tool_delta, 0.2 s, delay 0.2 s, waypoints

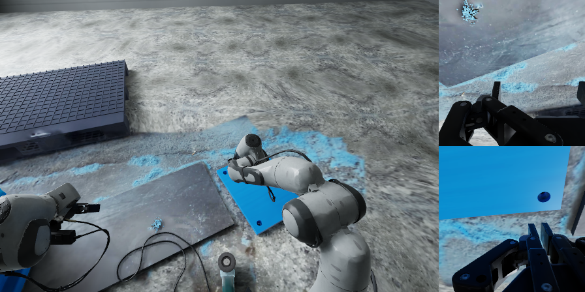R 78 943 749, -14 91 39, -93 1 -37, 10. L -519 739 376, -2 88 47, -100 -2 -1, 88. Camera 1133, -2 73 68, 100 2 0

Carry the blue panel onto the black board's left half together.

R472516541500500500490
